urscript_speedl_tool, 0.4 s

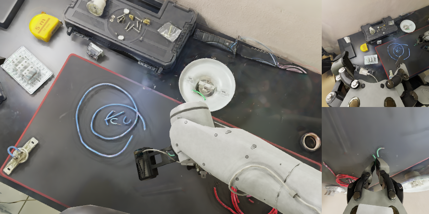R 61 938 152, 0 100 0, -23 0 97, 3. L -331 667 334, 61 57 55, 66 1 -75, 121. Camera 955, 0 96 28, 100 0 0

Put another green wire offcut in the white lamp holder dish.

speedl(in_tool([0.000, 0.000, -0.064, 0.00, 0.00, 0.00]), a=5) # right
rq_move(255) # right
speedl(in_tool([0.000, 0.000, 0.000, 0.00, 0.00, 0.00]), a=5) # left
rq_move(0) # left
